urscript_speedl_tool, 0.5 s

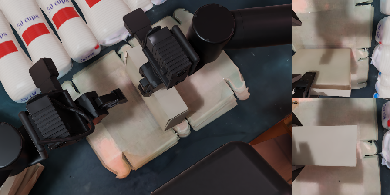R 28 933 227, -5 100 -4, 85 6 52, 52. L -81 905 166, 45 85 28, 72 -53 45, 80. Camera 1074, 0 98 20, 100 0 0

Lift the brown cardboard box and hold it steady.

speedl(in_tool([0.003, 0.009, 0.017, -0.09, 0.00, -0.01]), a=5) # right
rq_move(136) # right
speedl(in_tool([0.002, 0.011, 0.004, -0.05, 0.01, -0.02]), a=5) # left
rq_move(63) # left
